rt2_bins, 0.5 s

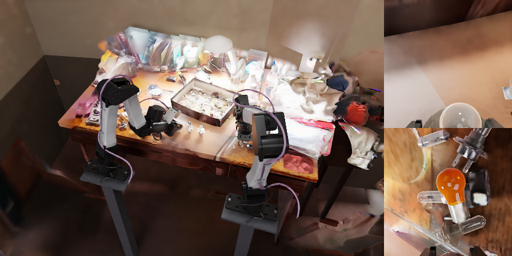R 309 -234 98, 47 -11 -87, -88 -7 -47, 16. L 344 111 37, 77 -44 -47, -49 -87 1, 31. Camera -674 -285 1038, 69 22 -68, 30 -95 0

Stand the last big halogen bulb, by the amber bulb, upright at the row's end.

0 136 152 142 86 100 180 231 109 141 150 126 126 123 164
